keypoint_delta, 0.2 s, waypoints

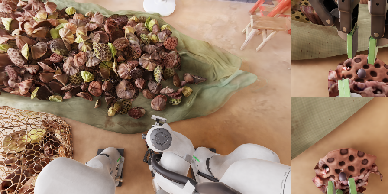R 46 696 -44, -1 100 -7, 98 0 -20, 20. L 28 731 -86, -28 39 88, 95 0 30, 0. Camera 779, 0 95 32, 100 0 0

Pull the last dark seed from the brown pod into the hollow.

R501507497496500503504500501 L499509497502502499494502496
